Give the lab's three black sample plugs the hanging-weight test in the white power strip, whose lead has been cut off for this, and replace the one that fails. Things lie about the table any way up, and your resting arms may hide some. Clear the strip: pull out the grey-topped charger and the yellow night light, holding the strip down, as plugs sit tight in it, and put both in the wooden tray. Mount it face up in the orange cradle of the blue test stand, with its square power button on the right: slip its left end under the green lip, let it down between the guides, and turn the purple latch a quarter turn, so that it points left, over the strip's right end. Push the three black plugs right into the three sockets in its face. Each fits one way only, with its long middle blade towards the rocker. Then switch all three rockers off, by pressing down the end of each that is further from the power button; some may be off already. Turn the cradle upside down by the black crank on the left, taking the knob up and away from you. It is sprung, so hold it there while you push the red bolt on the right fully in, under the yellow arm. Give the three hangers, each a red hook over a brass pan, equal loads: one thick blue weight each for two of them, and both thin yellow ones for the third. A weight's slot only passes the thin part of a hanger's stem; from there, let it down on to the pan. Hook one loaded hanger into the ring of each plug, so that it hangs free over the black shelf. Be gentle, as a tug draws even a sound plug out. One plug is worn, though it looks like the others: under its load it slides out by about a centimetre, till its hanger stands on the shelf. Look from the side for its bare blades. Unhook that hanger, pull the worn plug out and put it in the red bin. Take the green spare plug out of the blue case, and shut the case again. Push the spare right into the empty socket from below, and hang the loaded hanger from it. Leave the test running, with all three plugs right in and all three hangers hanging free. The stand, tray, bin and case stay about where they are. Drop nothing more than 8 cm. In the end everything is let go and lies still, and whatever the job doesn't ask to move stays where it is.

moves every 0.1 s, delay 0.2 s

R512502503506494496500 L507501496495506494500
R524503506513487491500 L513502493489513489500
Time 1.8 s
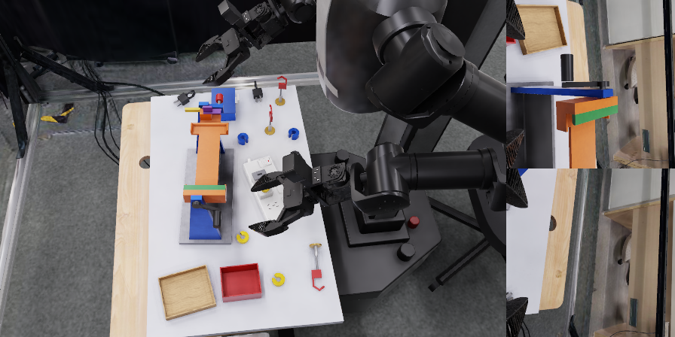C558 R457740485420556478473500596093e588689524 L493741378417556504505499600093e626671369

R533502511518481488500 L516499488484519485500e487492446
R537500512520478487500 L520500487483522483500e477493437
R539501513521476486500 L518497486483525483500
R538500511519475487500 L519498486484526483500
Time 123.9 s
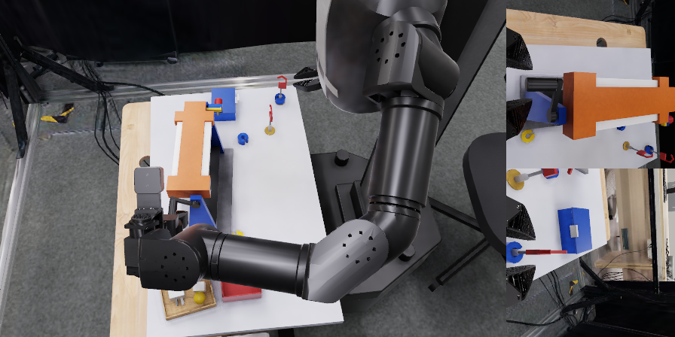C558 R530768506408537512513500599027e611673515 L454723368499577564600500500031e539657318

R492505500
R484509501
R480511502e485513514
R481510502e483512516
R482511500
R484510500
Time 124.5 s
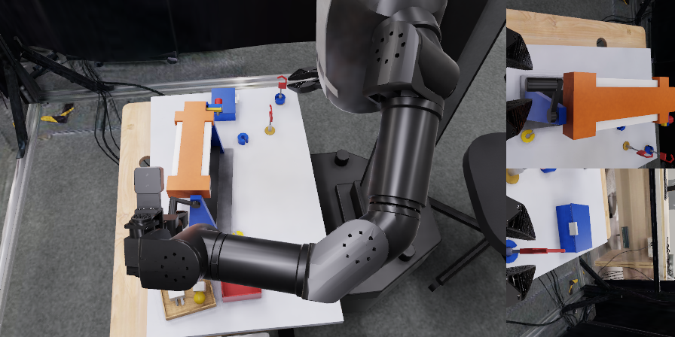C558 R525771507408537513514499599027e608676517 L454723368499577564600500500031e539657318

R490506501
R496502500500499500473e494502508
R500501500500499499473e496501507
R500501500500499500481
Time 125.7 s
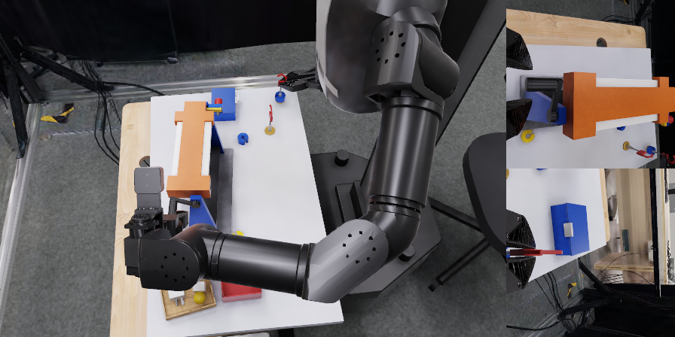C558 R519770507408537511512499599007e605677523 L454723368499577564600500500031e539657318

R500495501e499496508
hold
hold
hold
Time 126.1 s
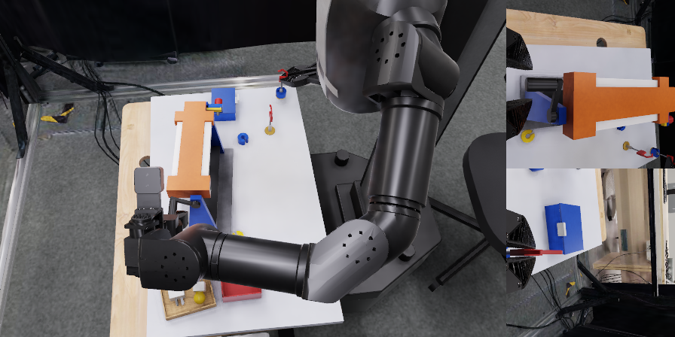C558 R520767507408537512512499599007e606674526 L454723368499577564600500500031e539657318

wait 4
R485490497
R469481495499499500493
R456471484499498501493
R453471474
R457474457500497501493
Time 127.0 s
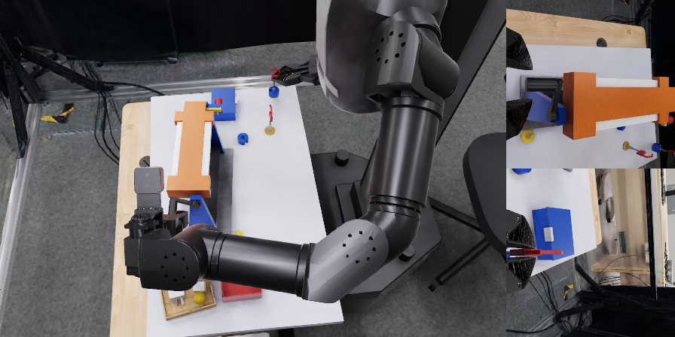C558 R512763505408538511511500599007e605673529 L454723368499577564600500500031e539657318

R462480449500497502493
R470487441499498501493
R475491438499498501493
R480494436499497501493
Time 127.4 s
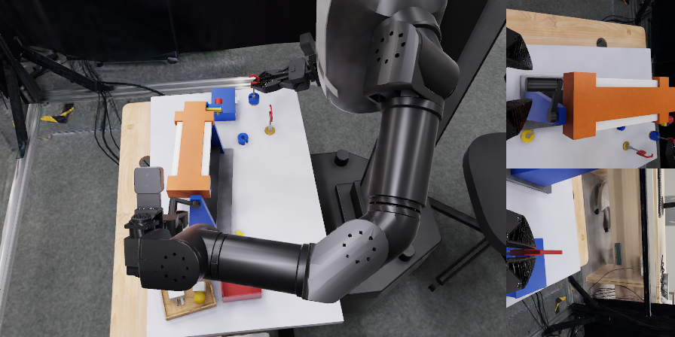C558 R496755488408538507507499600007e603676527 L454723368499577564600500500031e539657318

R482497435
R485499435499498501493
R487501433e472528474
R487502435500498500493e467527476
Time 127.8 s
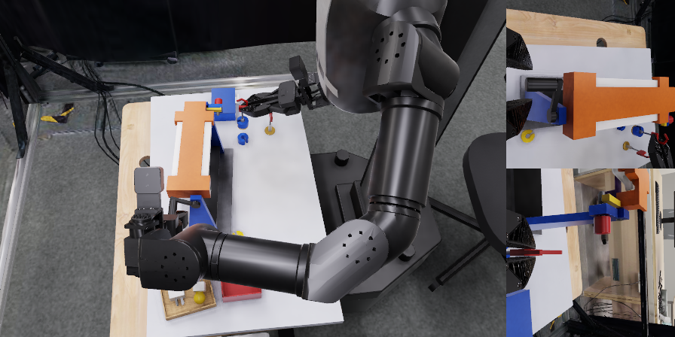C558 R488753463407538504504499600007e599685514 L454723368499577564600500500031e539657318

R485500431500496501493
R484499432499497501493
R484502435500497500493e462519465
R478501458e459518482
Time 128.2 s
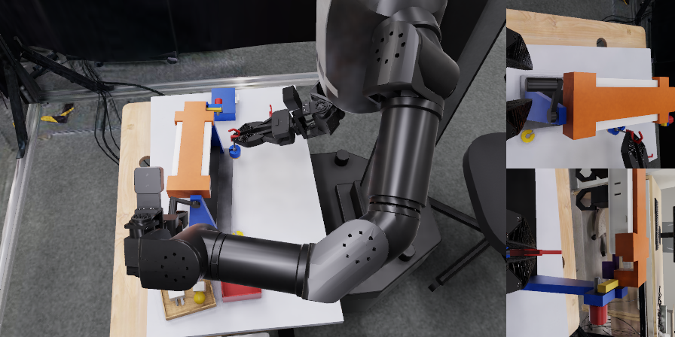C558 R483754437407537502502500600007e589695501 L454723368499577564600500500031e539657318

R472499477
R477500493
R484501497e477507504
R491502500e483505506
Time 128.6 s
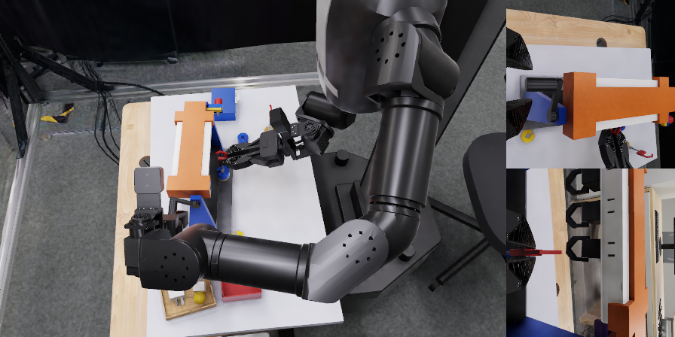C558 R474755422407537500500500600007e576700493 L454723368499577564600500500031e539657318

R495499499
hold
hold
hold
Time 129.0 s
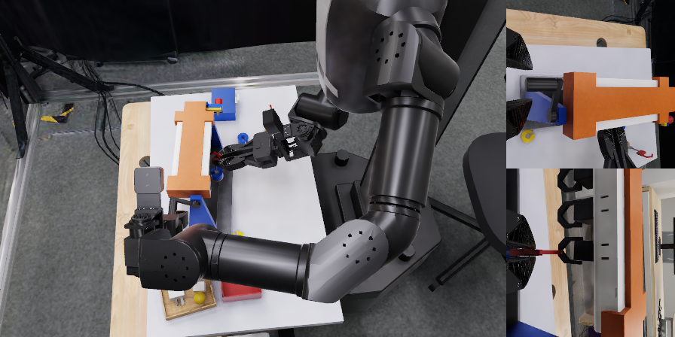C558 R472755422407537500500500600007e571702494 L454723368499577564600500500031e539657318

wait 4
R493501500
R487501500
R488500500e480504506
R490501500e477505508
R489501498
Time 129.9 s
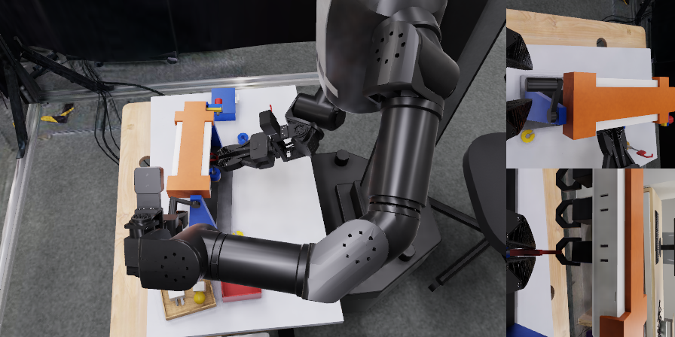C558 R469756422407538500500499600007e569702493 L454723368499577564600500500031e539657318

R490501499
R494501500e484502506
R495502500e481502507
R493502499
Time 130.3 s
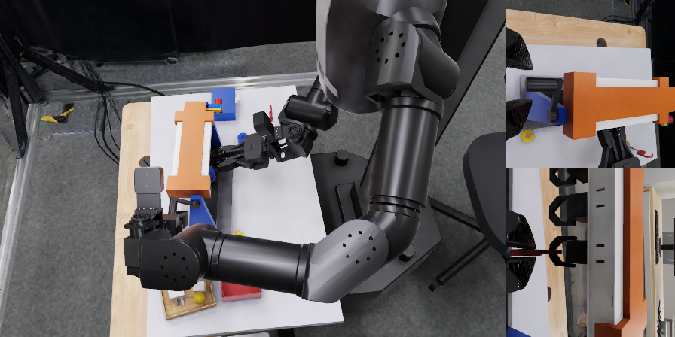C558 R466756422407538500500499600007e563703495 L454723368499577564600500500031e539657318

R494503499
R497504500
R499505499e487501503
R499503500499500500514e487501504
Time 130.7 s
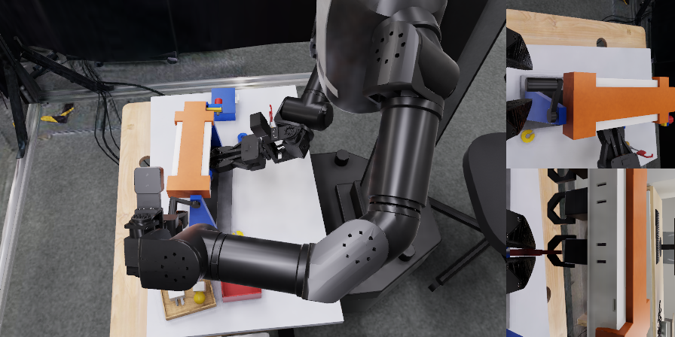C558 R464758422407537500499499600007e558704496 L454723368499577564600500500031e539657318

R499501500500499501514
R500500501500500500512
R501501501501500499505
R500501501
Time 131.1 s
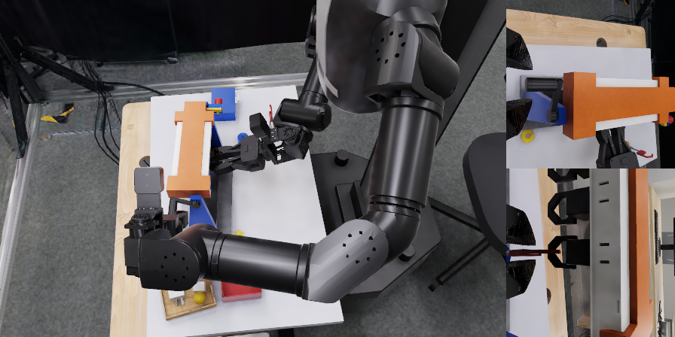C558 R464758421407537499499500600017e555704497 L454723368499577564600500500031e539657318

R500502501
R500502501
R500502501
hold
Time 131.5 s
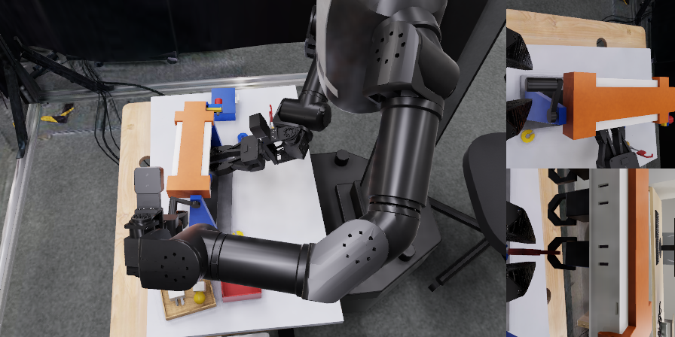C558 R464758421407537499499499600019e555704497 L454723368499577564600500500031e539657318

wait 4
R512498501
R523497501
R536497500500499500505
R541496502500499500505
R532498526499499500508e513496532
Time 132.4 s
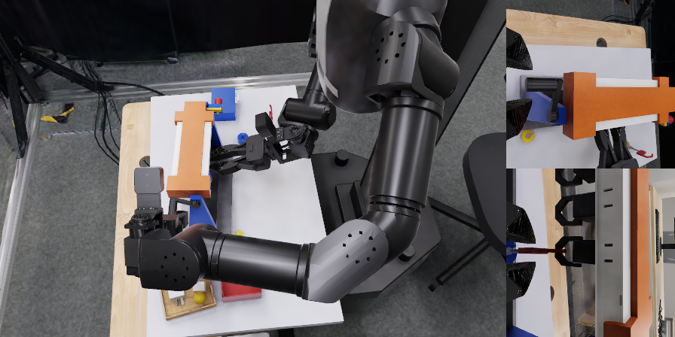C558 R469757422407537500500499600020e557704499 L454723368499577564600500500031e539657318

R520500550499500500505e510493550
R509503567501500500506
R506502567
R503502570503497497505
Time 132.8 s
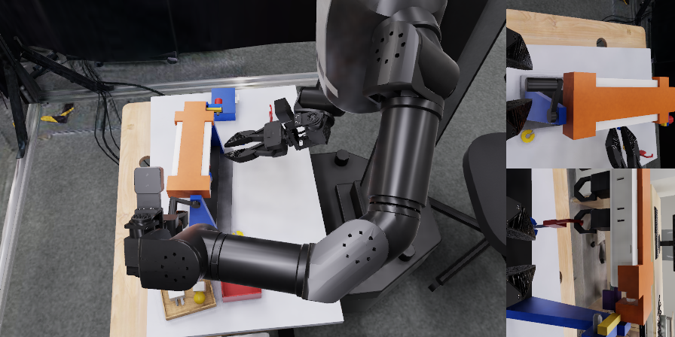C558 R479757435407537499499500600027e562701512 L454723368499577564600500500031e539657318

R503502570506494495500
R502500569510487491506e495454574
R502501567515481488500e486441576
R501498560518477485505
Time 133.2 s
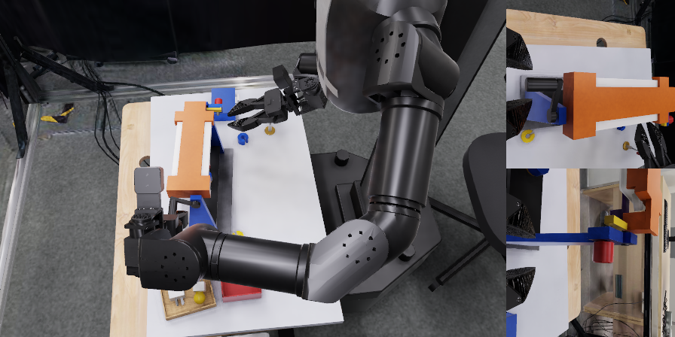C558 R480758462410543495492494600032e561690538 L454723368499577564600500500031e539657318

R501498550519475483500
R498495539519474484500
R497496535519474485500
R497497526517473486500
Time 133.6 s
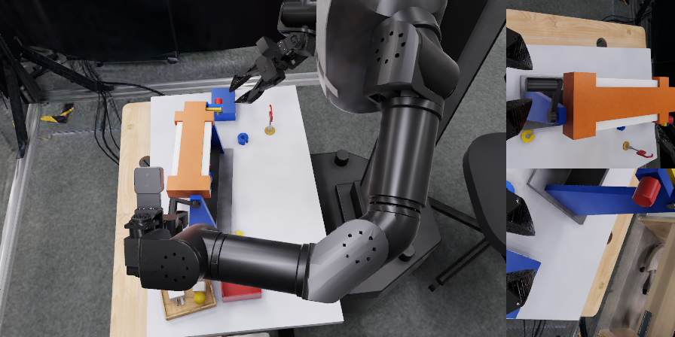C558 R483761485427566482457476587037e551666562 L454723368499577564600500500031e539657318

R496500522516471486500
R497504508514470486505
R495507499512469488505
R497511480505468489506
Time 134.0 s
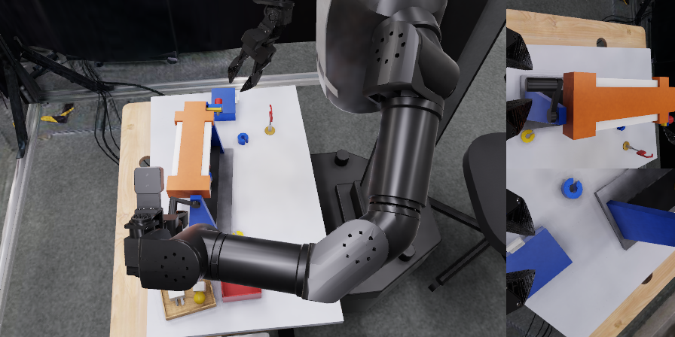C558 R485763496455586476420473554038e541651568 L454723368499577564600500500031e539657318

R501517472501467489500
R504520469498466490500
R504521469496465491500
R504523472495466491500
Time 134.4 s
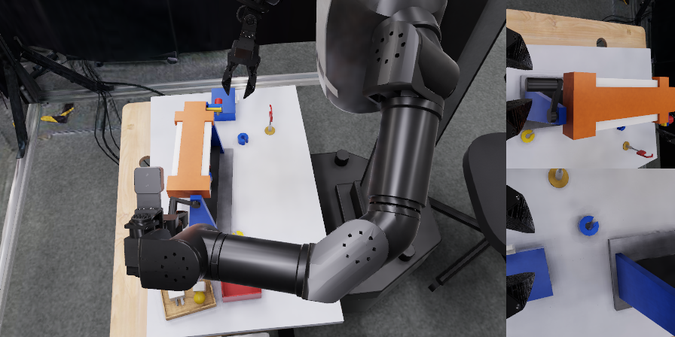C558 R486768487484593466401486508044e535658564 L454723368499577564600500500031e539657318

R503523473493466491500
R502521476493469492505e476533467
R500520480494473493505e475532462
R500515483495480495500
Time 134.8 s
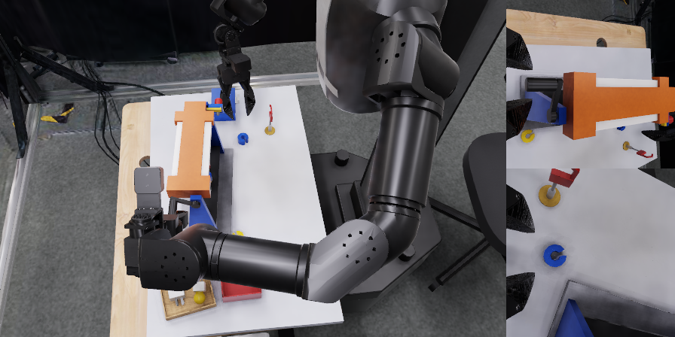C558 R489776475517589457409497459045e526669555 L454723368499577564600500500031e539657318

R498512489497485496500
R500507496499492498500
R499504500
R501501502
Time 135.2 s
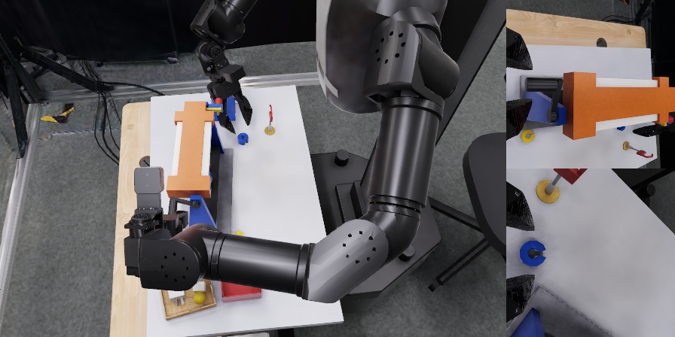C558 R490782468535584458423500436049e518678543 L454723368499577564600500500031e539657318

hold
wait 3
R502512499
R504523496
R507526494
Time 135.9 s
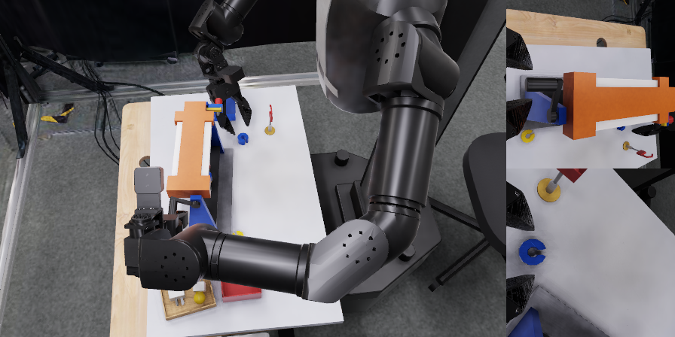C558 R490782468535584458424499435049e518679541 L454723368499577564600500500031e539657318

R508525494
R505515497500500499473
R503505499500500499473
R501501500500500500478
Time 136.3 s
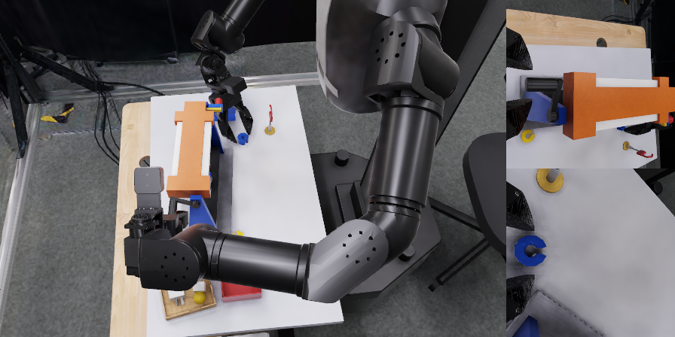C558 R491791466534584458424499435046e517682536 L454723368499577564600500500031e539657318

R501500499500500500489
R501500499500500500488
R502500500500500500488
R502489500
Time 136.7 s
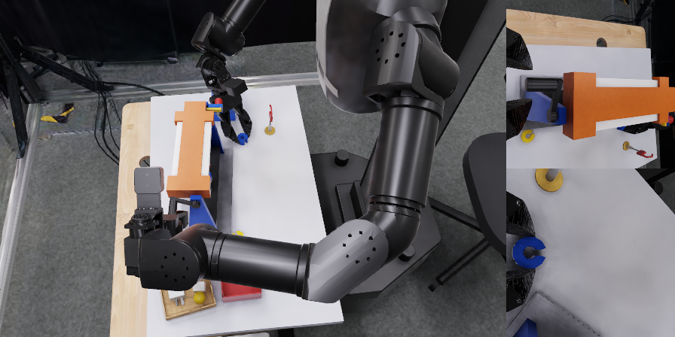C558 R491792466535584459424500435034e517682536 L454723368499577564600500500031e539657318

R501478500
R500471498
R500470498
R501481499
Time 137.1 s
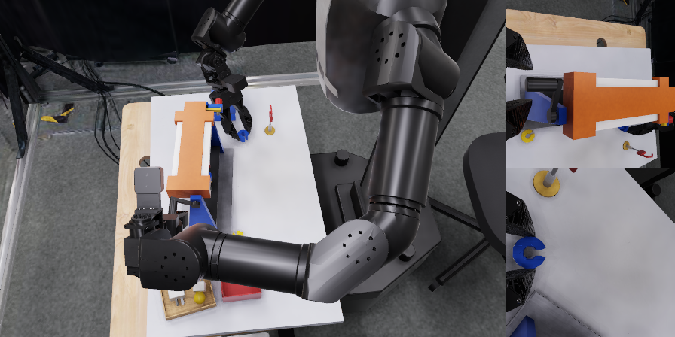C558 R491787466534585459424500436034e518681539 L454723368499577564600500500031e539657318

R500493499
hold
hold
R501500518500505500490
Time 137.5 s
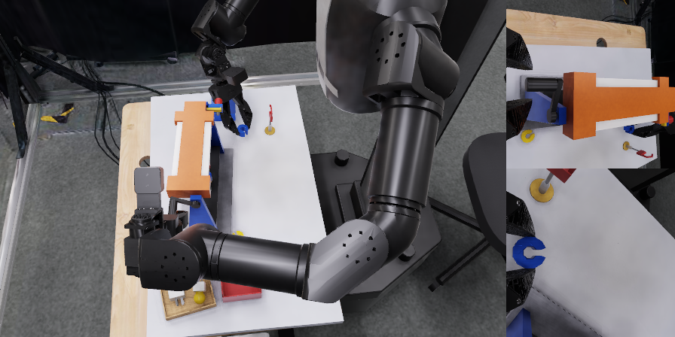C558 R492781466534584459424500435034e519677544 L454723368499577564600500500031e539657318

R501500536500510500490
R518501550501515500490
R534500547501518501490
R548501530500515499490
R551501512500511499490
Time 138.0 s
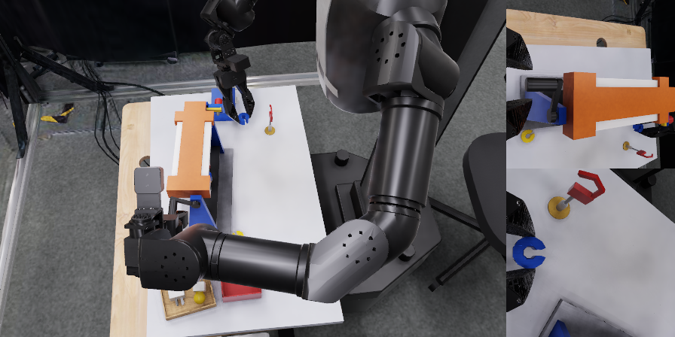C558 R496781482523585453412498452034e527670554 L454723368499577564600500500031e539657318

R535501495499506499490
R522502490
R506501491
R503500495
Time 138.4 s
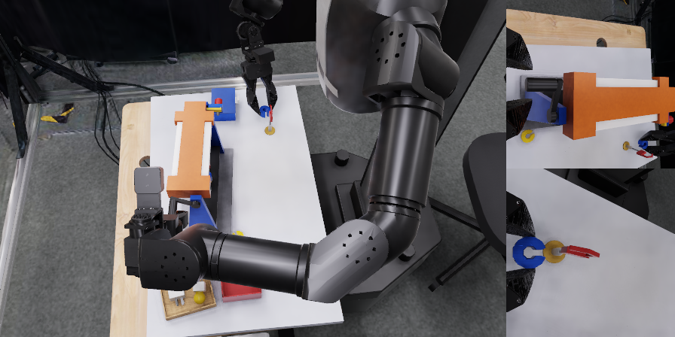C558 R509782485519585451408499462034e535664562 L454723368499577564600500500031e539657318

R502501499
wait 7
R501500495
R503500491
R505499488
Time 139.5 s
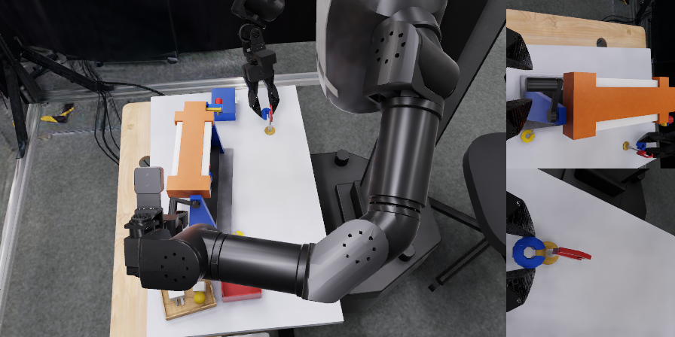C558 R510782483519585451408499462034e535665561 L454723368499577564600500500031e539657318

R505499488
R505499488
R505499487
R504506491
